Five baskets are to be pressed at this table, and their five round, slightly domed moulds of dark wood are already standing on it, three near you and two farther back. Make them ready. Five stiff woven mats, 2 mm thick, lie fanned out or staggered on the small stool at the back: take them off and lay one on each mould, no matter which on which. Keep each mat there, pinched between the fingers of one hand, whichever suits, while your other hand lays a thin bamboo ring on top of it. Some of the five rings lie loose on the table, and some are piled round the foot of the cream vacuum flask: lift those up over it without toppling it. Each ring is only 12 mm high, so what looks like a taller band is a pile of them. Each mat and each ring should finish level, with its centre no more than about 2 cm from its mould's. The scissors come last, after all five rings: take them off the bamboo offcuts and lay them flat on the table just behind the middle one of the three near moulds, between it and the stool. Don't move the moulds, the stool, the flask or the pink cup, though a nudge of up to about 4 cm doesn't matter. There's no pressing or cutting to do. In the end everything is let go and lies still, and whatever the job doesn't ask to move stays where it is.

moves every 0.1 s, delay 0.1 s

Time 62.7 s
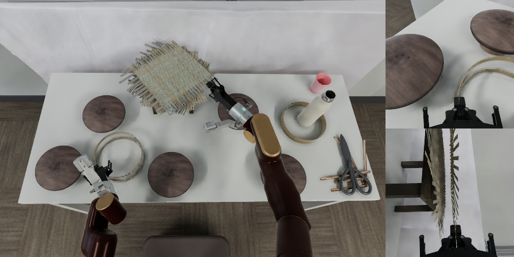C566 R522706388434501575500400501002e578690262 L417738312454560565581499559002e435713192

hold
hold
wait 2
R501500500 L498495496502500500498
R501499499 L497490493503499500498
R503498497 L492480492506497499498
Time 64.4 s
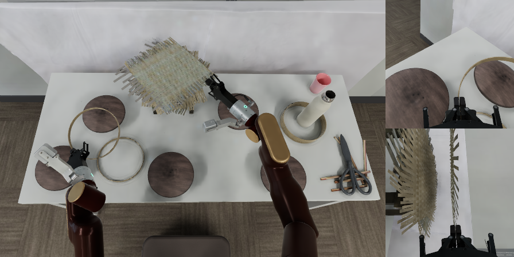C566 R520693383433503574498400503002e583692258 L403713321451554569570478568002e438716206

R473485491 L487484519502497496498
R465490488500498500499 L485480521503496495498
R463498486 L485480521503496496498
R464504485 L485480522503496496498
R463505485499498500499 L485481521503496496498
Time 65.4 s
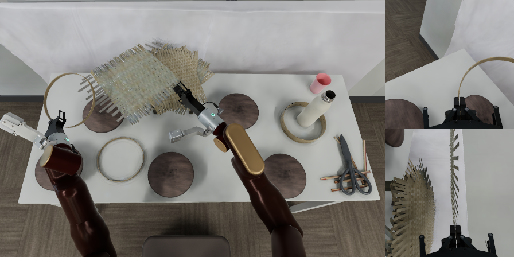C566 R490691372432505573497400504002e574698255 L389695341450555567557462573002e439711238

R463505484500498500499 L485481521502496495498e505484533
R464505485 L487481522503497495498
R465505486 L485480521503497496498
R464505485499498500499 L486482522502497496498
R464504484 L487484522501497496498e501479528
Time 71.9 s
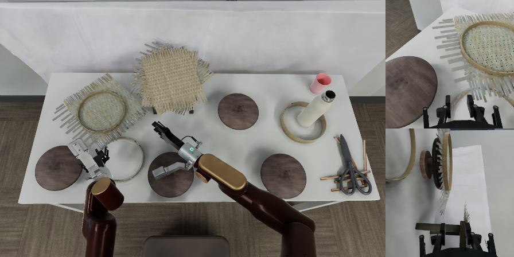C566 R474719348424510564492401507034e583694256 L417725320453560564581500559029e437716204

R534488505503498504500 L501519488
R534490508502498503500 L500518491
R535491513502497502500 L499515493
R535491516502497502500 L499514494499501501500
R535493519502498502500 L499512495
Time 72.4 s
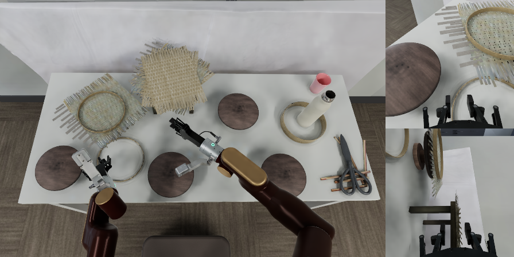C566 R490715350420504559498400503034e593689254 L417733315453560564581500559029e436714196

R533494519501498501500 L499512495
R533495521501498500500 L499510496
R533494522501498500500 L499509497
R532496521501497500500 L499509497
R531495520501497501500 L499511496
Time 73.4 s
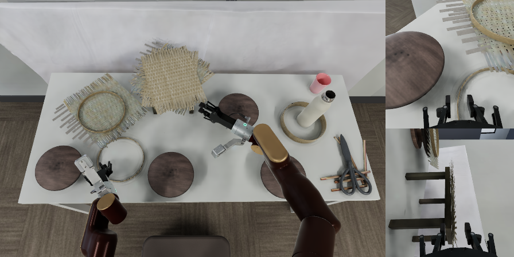C566 R516712366415501552500400502034e592682261 L416740312453560564581501559029e433713192

R509498506
R509498507
R506498506500499500500
R505498504
R506498505
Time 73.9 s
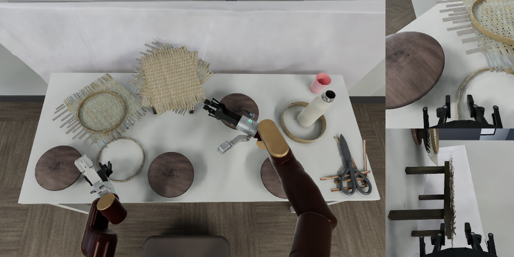C566 R520712368414501550500400502034e589680264 L416740312453560564581501559029e433713192

R506498504501499500500
R505498504
R505498505
R503499504500499501500
R501498502
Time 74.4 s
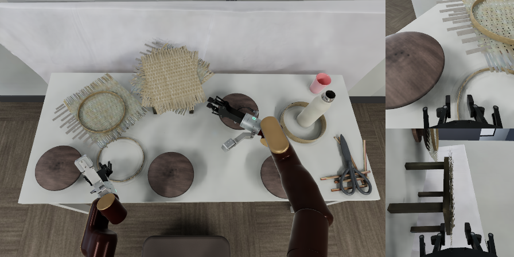C566 R524712370413501549500400501034e587679267 L416740312453560564581501559029e433713192

hold
hold
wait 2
R497499501 L500503501
R495499503 L500505501
R490499506 L500511500
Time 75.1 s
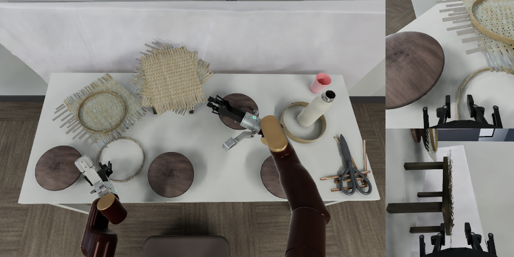C566 R524712371413500549500400501034e584679268 L416741312453560564581501559029e433713192

R486499507 L500516500
R485499507 L500518499
R487499507501500500500 L500517500
R493499505501500499466 L500510500500499500471
R497500502500500499466 L500504500500499500471
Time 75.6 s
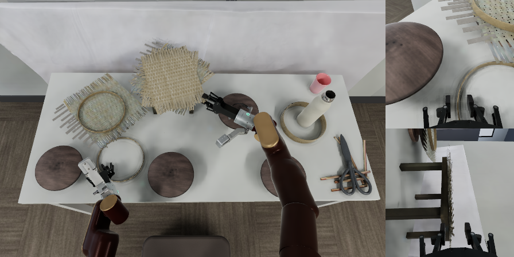C566 R518711374413500549500400500028e578678271 L416747313453560564581501559023e433713191

R500500501500500500479 L500501500500500500483
hold
hold
hold
R499498500 L500498500
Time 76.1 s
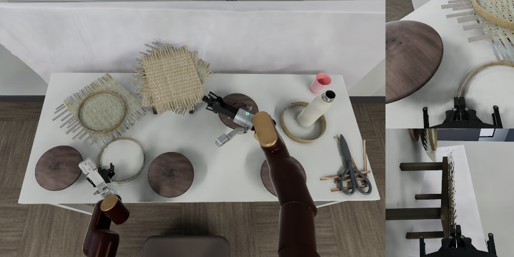C566 R517711374413500549500400500002e577678272 L416748313452560564581501559002e433713191

R500496500 L500495500
R501491500 L500489500
R502489500 L500484500
R501488500 L500482501
R500489500 L499483501
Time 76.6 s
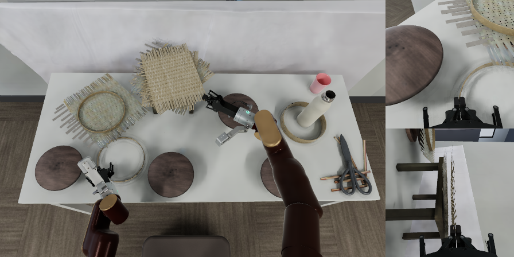C566 R517708374413500549500400500002e580677271 L417744312453560564581501558002e433713191

R500493500 L499490501
R501498500 L499495501
hold
hold
hold
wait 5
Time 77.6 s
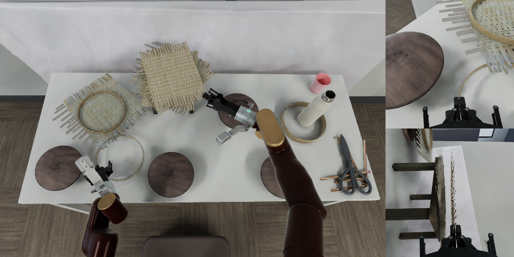C566 R518706374413500549500400500002e582677270 L417740313453560564581501559002e433713191

R500499499 L500500496
L500500493501500500498
R502499499 L500500484503499501498
R503498499 L501500477505499502498
R504498498 L504501470506500503498
R505497498 L504501466506500503498
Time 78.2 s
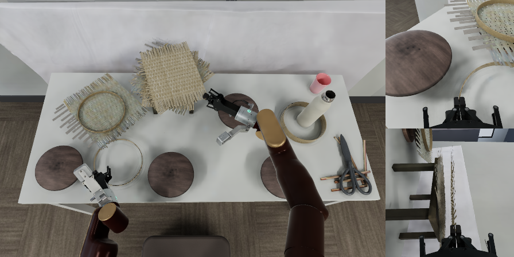C566 R518705374413500549500400500002e584677269 L416739306450555567580499561002e432710184

R505498498 L505500467506500502498
R504497498 L504498469506500502498
R504498497 L502490483507500502498
R504497497 L500482495509499502498
R503498497 L499473509510499502498
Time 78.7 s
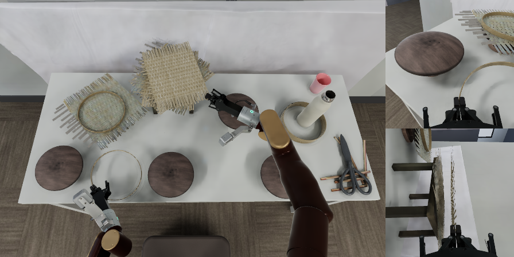C566 R520704373413500549500400500002e587677268 L417736293446543573578494562002e429701170

R502498497 L499472517509499501498
R501499497 L498474518509498500498
R494499492 L495474518509498500498
R487500486500499500499 L493472519509499501498
R486500485 L493475517508499501498
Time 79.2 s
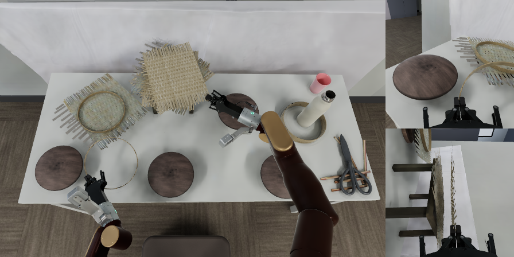C566 R519704371413500549500400500002e590678266 L415723301443530577577486563002e430704173

R482500483500498500499 L485480514506499500498
R476501479501498500499e511502491 L476482514505499500498
R471502475 L468485511
R470504473500497499499 L466490507501500500498
R471503473500497499499 L465493504
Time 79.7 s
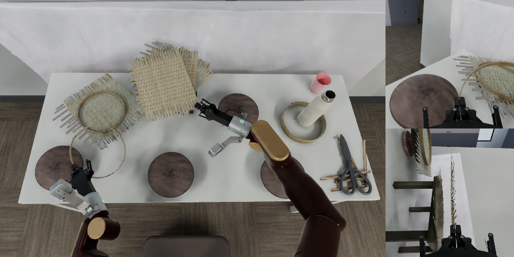C566 R508704361412500547500400499002e595679261 L404714307442524578576480562002e427706178

R471503474500497500499 L466495503499500500498
R471503474 L469496503
R471504474500497500499 L472495503
R471503474 L474495502499500500498
R471504475500498499499 L474494501
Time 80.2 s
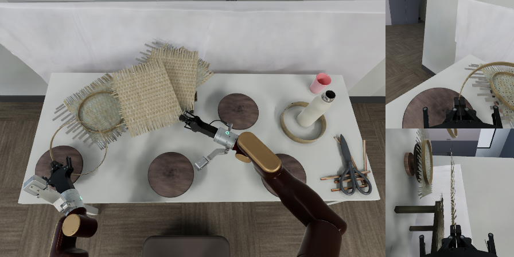C566 R495705349410499544500400498002e596682258 L389712309443526578576480562002e421704178

R469504474500497500499 L475490502499501500498
R468504474500497500499 L476489502498501500498
R468505475 L477486501
R468504476499497500499 L478483502499500501498
R467505477e488513497 L477479502498501500498
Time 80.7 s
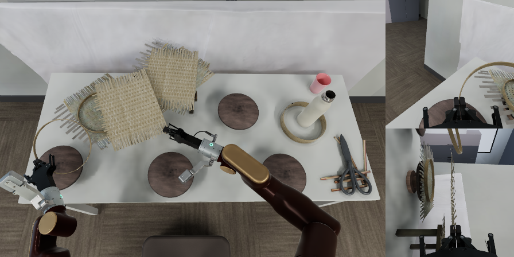C566 R480707338409500541499400498002e594686256 L377707309444529577576481562002e416703179

R467505478e486514497 L476475502
R468504478500498501499 L475471502499501500498
R468504478 L476472502
R468506478499498500499 L475470501499500500498
R467505477 L475473501498501500498
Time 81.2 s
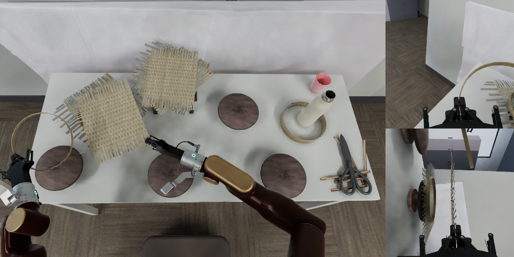C566 R465709328408500539499400497002e587691256 L366696310446533577577482561002e410702184

R468505477500497500499 L475476500497501500498
R468505477500497500499 L477481499496501499498
R469506479 L482493497495500499498
R468506478499498500499 L488503495495500499498
R468506477 L496516494494501498498
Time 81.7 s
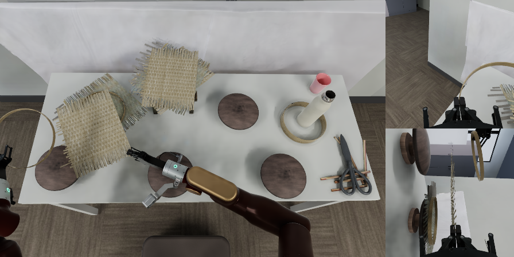C566 R449711318407500536500400498002e579696256 L356688309448540576578485561002e403700189

R469506479500498500499 L500522493493501498498
R469507478 L504526494493501498498
R469507479499498500499e477510495 L506526494493501498498
R469508477 L506527494493501498498
R471509479499499499499 L506527494494501498498
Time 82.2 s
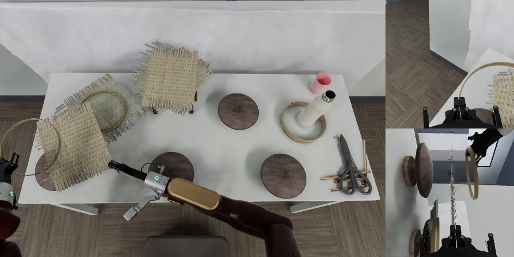C566 R434714308406499534500400498002e568700255 L357699306451550572578489561002e404700187

R472512478498499498499 L506528493494501498498
R473514478498499498499 L507527493494501498498
R477515480498499498499 L506527494493502498498e496494492
R482516482 L506527494493502498498e495493493
R487515486498500498499 L504525494494501498498
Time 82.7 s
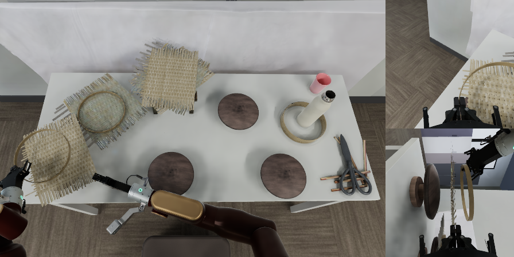C566 R421720298406503533497400500002e558703252 L360711303455559567579492560002e404699184

R489515488 L505523495495501498498
R492513492 L504521495496501499498
R494512493 L504520496497501499498
R497511496 L503518497
R498511497 L502515498498500499498
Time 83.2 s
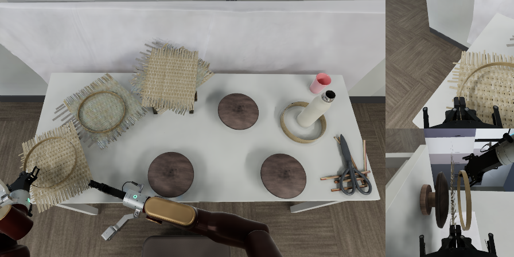C566 R417727294406504533496400501002e553704250 L362721301457564564580494560002e404698182

R499507497 L502510498
R499503497 L501508499
R500502497 L501509499499500500498
R500502497 L501508499
R500502497e501497505 L501508499
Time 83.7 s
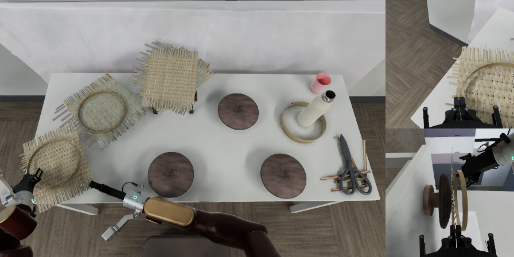C566 R417728294406504533496400501002e552704250 L363725301458565563580495560002e405698182

R500502497e501497505 L501508500
L501507499
L500507499
L500508499
L501507499
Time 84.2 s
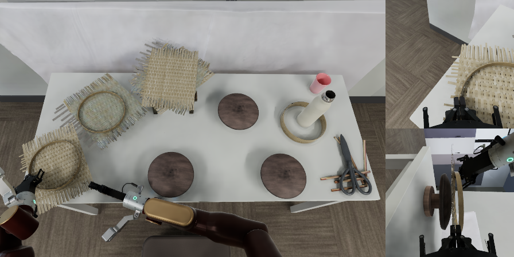C566 R417728293406504533496400501002e552704251 L363728301457565563580495560002e405697181

L501505499
L501505499
L501505499
L501505499
L501505499
L501504499
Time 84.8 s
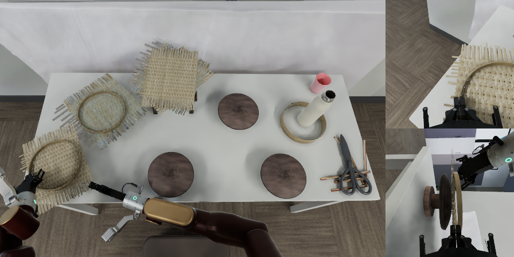C566 R417729293406504533496400501002e552704251 L363728301457565563580495560002e405697181

L501503499
L501503499
L501503499
L501503499
L501503499
L501503499
L501503499
L501503499
L501503499
L501503499
L501503499499501499514
L501502499499501499510
L500500499499500500515
L498497500500499501508
L500492500500500500506
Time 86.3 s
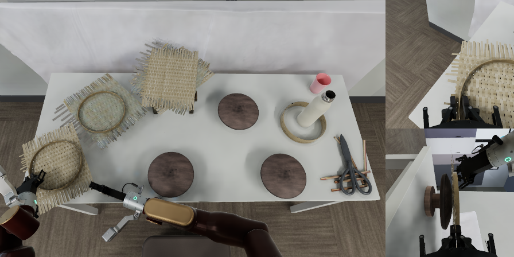C566 R417729293406505533496400501002e553704251 L363730300458566562580495560016e405697181

L501488500
L501482502501501501506
L503479503502501502506
R499499500499500499514 L507478507502503504510
R499499500499500499513 L509479509501505505507
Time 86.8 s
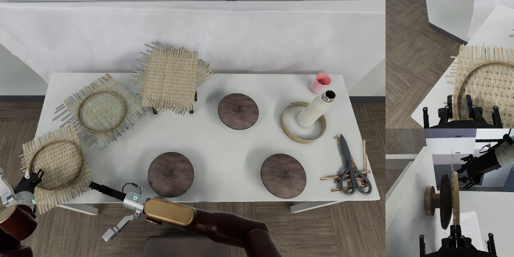C566 R417729293406505533495400502003e553704251 L364724300458566562581496558025e404697182

R500496500500499501526 L513482513501508507507
R500496500501500501517 L516484516501509508500
R502499500500500500516 L520488517501511509500
R503499498500500500508 L521489518501511509500
R509500496 L522492517500511509500
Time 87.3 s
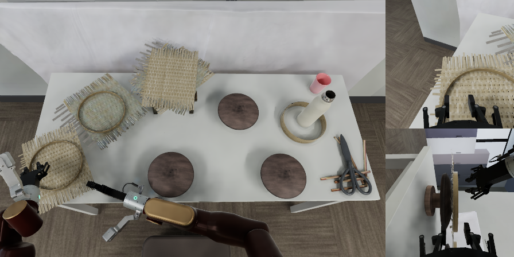C566 R418729293406505533495400502033e554704251 L371718307459560569588508546033e399694183

R514500494 L523492517501512509500
R523499495497500500500 L524493516501512509500
R529496497495501500500 L524495514501511509500
R533492505494503500500 L525495514502512509500
R532490509492504499500 L526496514501512509500
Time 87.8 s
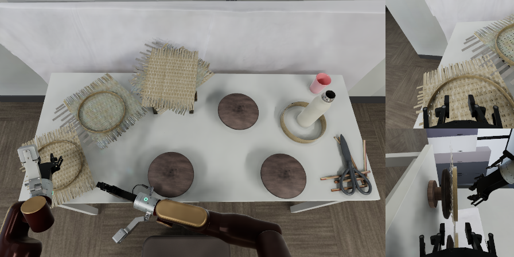C566 R428728293406507534495400506036e564704250 L382715315464553577593523529033e392688186

R531488513491505500500 L525496514501511509500
R530486514490505500500 L525494515502511509500
R530487515490505500500 L525495514502511509500
R530485516491505501500 L524495514502511509500
R529486516491506500495 L524495515502511509500
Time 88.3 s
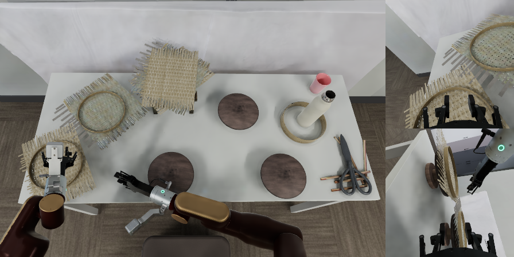C566 R444723300410515540495403524036e578702248 L393714322471545584592538511033e385682191

R529487515490506500495 L524495515502510509500
R529486514490506501500 L524495514503510509500
R530487516491506501500 L524494514503510510500
R531488516491506501500 L524495515503510510500
R532489516491507501500 L525494516503510509500
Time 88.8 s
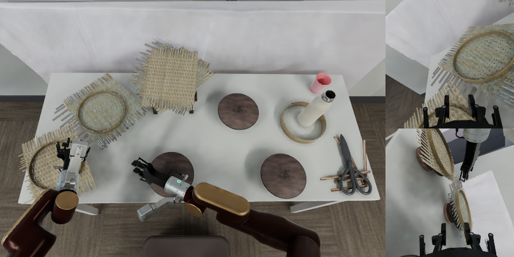C566 R459717309415523547499409542031e588699246 L405712329479538590584554497033e381679199

R531489515491507501500 L524495514503510509500
R530492514491506501500 L523494514504509509500
R532495515492506501500 L523495515504509509500
R532497514492507501500 L523495515504509509500
R533500513492507501500 L523494514504509509500
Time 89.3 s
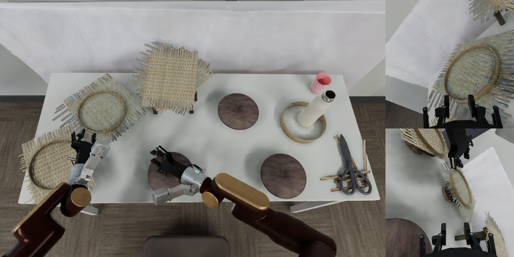C566 R475714317420530552506418556031e596695243 L417711336489530595572568487033e380679208

R533503512493506502500 L524494514504509509500
R533505513493506501500 L523494515505508508500
R533505512493506501500 L523494515505508508500
R534505513493507502500 L523495514505508509500
R533505512493506502500 L522494514505508509500
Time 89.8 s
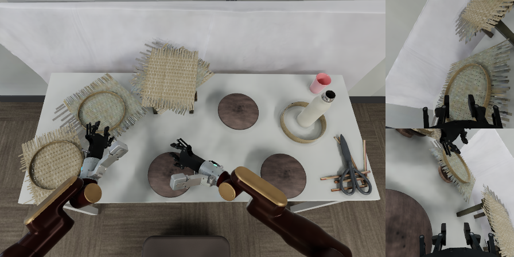C566 R492716324426536557515426566031e603692238 L428709343499521598557580483033e382682215

R532506512493506501500 L522496514505507508500
R533505513494507501500 L522495514505507509500
R534506513494507502500e507498489 L522498513505508509500
R534507513493507502500e506498490 L521498514506508509500
R534506512493507502500 L519501513505507510500
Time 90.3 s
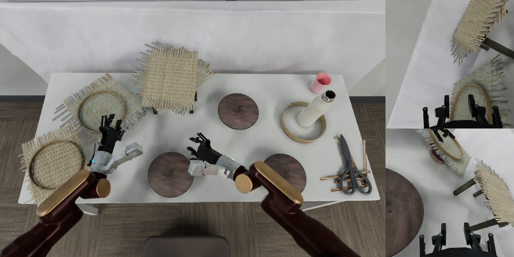C566 R508719331431540560526436572031e608689234 L440708350510513599540590484033e384685222

R534505513493507502500 L519502512505507510500
R534506513493507502500 L519502512506507510500
R534506513494507502500 L518503512506507510500
R534506513494507502500 L516503511505507509500
R534506512493507502500 L514502510505506508500
